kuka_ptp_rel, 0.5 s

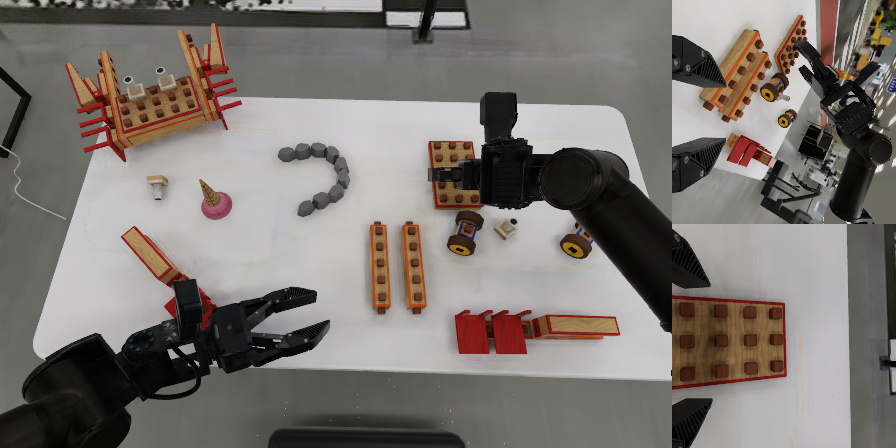R joints -54 -22 52 -61 -84 48 -41, 627 -158 33, 50 1 -87, 2 -100 0, 100. L joints 152 106 100 -107 64 -24 -27, 325 116 119, 34 -91 -24, -85 -40 34, 51. Camera 213 86 740, 39 1 -92, 2 -100 0

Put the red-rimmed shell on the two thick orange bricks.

R: PTP_REL {A1 -0.61, A2 1.83, A3 1.24, A4 4.42, A5 2.27, A6 -2.31, A7 3.54}
R: GRIP(100.0)
L: GRIP(51.3)
